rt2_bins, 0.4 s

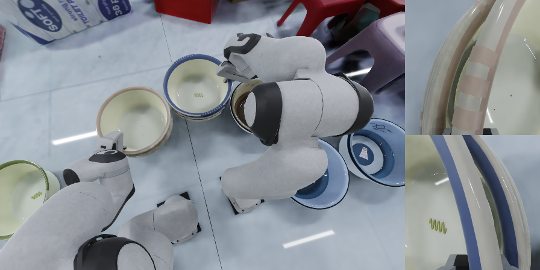R 498 -313 187, 14 47 -87, -24 -84 -49, 8. L 348 288 178, 41 -26 -87, 73 -47 49, 8. Camera 75 -2 926, 26 -10 -96, -38 -93 0

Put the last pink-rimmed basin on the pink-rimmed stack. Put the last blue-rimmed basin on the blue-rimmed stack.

0 126 120 134 128 127 128 127 122 131 133 129 129 128 130
